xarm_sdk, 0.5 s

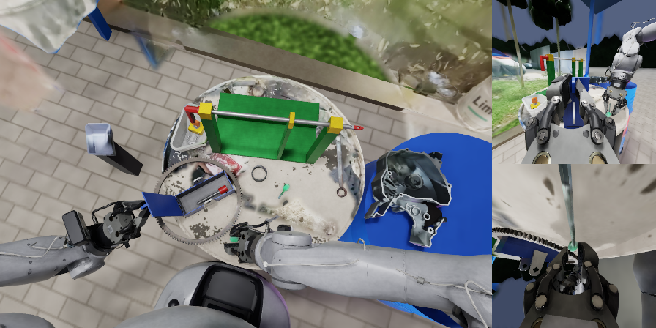R 240 35 19, 2 52 -85, -96 -24 -17, 18. L 250 233 182, 61 -62 49, -71 -70 0, 6. Camera 233 -4 805, 27 8 -96, 28 -96 0
right.set_servo_cartesian([240.2, 34.9, 19.4, -168.4, 29.7, -70.3])
right.set_gripper_position(124)
left.set_servo_cartesian([250.3, 233.3, 182.0, 0.5, -60.7, 134.2])
left.set_gripper_position(43)

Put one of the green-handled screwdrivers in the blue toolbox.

right.set_servo_cartesian([239.5, 21.2, 59.5, -168.5, 29.7, -70.4])
right.set_gripper_position(0)
left.set_servo_cartesian([250.5, 233.3, 182.1, 0.4, -60.7, 134.3])
left.set_gripper_position(0)
